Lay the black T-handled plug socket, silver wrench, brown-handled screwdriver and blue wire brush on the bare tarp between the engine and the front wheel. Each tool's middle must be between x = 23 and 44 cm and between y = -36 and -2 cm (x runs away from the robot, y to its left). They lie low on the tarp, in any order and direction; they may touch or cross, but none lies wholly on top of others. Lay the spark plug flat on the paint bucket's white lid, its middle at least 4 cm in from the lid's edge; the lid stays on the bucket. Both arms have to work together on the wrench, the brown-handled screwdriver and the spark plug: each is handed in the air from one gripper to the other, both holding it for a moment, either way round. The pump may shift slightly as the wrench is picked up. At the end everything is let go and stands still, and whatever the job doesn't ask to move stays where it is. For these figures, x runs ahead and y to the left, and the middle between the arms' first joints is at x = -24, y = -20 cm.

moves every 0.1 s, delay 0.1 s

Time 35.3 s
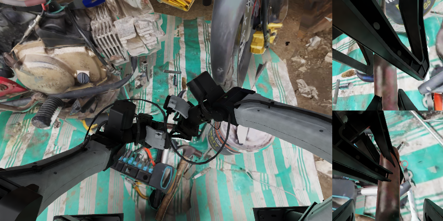C567 R504636290438578490525531592067 L501638296576557531492556418016

R500509498 L499501499
R500509498 L499501499
R500509498 L500501499
R500509498
R500507498
R499504499
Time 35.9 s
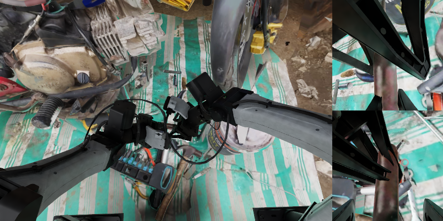C567 R505637290438578489525532591067 L501638295576557531492556418016

hold
hold
hold
hold
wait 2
